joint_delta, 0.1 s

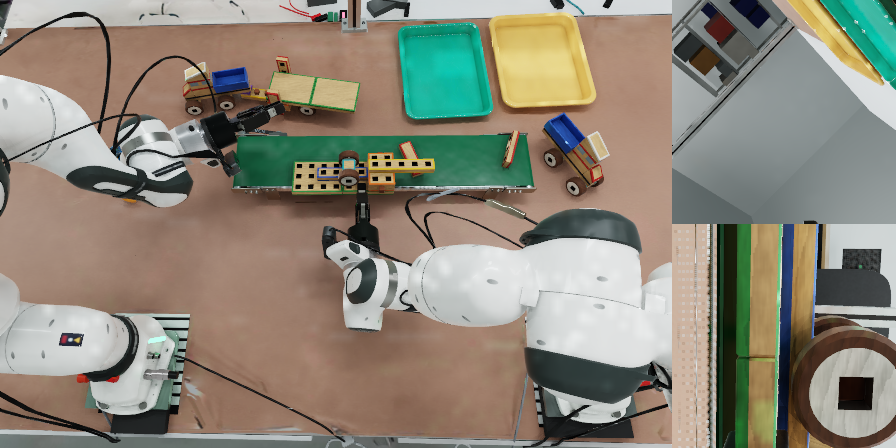R joints 85 41 -10 -117 -95 109 68, 374 -20 96, 99 1 -17, 17 0 99, 17. L joints -2 14 -15 -141 -129 107 -61, 513 171 250, 42 -91 0, 64 29 -71, 43. Camera -22 4 1024, 31 4 -95, 1 -100 -4

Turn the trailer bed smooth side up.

R451408506468534616412483 L500500500500500500500501
